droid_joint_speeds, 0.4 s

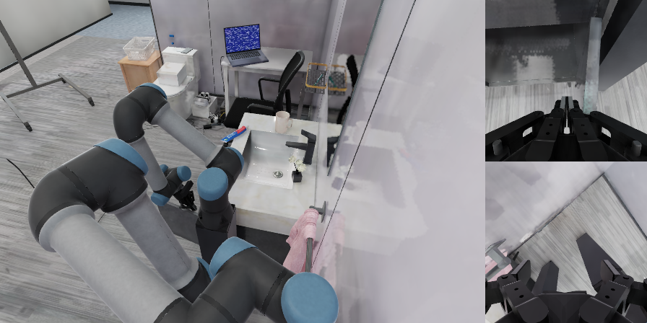R joints -203 -117 116 -89 -91 17, 324 -245 878, -1 0 -100, -64 -77 1, 85. L joints -189 -146 -137 -17 88 176, -201 429 336, 50 -4 -86, -7 -100 0, 1. Camera 269 -397 1557, -16 70 -69, 97 23 0

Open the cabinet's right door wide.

[0.00, 0.00, 0.00, 0.00, 0.00, 0.00, 0.00, 0.13, 0.01, 0.01, -0.01, 0.07, 0.12, 1.00]
